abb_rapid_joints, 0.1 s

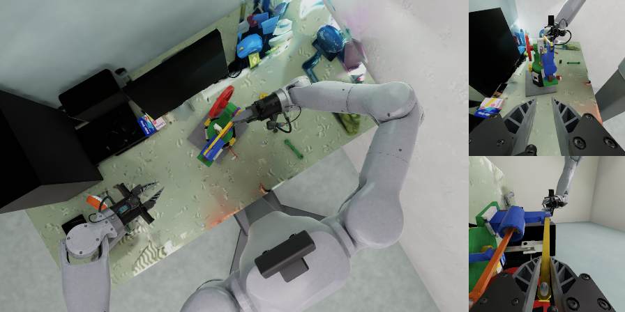R joints -14 -37 -38 -82 -43 -33 -67, 380 -71 231, 13 98 13, 5 -13 99, 11. L joints 11 6 9 -108 -54 -2 -59, 313 232 248, 17 -80 -58, -98 -21 1, 22. Camera 247 5 1154, 4 -2 -100, -50 -87 0
T_ROB_R: MoveAbsJ [-14.4,-37.1,-37.9,-82.0,-42.7,-32.9,-67.3], vmax, fine, tool0;
T_ROB_R: g_MoveTo 10.5;
T_ROB_L: MoveAbsJ [11.2,5.5,8.9,-108.4,-53.6,-2.4,-58.8], vmax, fine, tool0;
T_ROB_L: g_MoveTo 21.5;

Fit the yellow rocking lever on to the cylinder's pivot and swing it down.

T_ROB_R: MoveAbsJ [-15.6,-38.1,-37.8,-80.4,-42.9,-32.8,-69.0], vmax, fine, tool0;
T_ROB_R: g_MoveTo 0.0;
T_ROB_L: g_MoveTo 22.0;
